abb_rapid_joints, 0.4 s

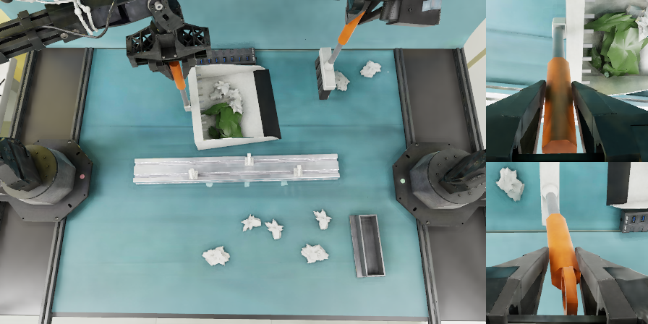R joints -49 -4 -3 6 90 -142, 256 -213 287, 2 16 -99, -7 99 16, 19. L joints 30 7 0 0 84 -68, 194 134 198, -1 2 -100, 15 -99 -2, 19. Camera -167 -14 786, 27 1 -96, 1 -100 -1
T_ROB_R: MoveAbsJ [-48.6,-3.6,-3.2,6.4,90.0,-142.3], vmax, fine, tool0;
T_ROB_R: g_MoveTo 18.9;
T_ROB_L: MoveAbsJ [30.3,6.8,0.2,-0.4,84.0,-68.3], vmax, fine, tool0;
T_ROB_L: g_MoveTo 18.5;

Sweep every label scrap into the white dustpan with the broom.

T_ROB_R: MoveAbsJ [-59.0,-6.9,1.9,6.3,90.9,-151.6], vmax, fine, tool0;
T_ROB_R: g_MoveTo 0.0;
T_ROB_L: MoveAbsJ [26.9,14.8,-11.1,-0.6,86.7,-73.6], vmax, fine, tool0;
T_ROB_L: g_MoveTo 0.0;
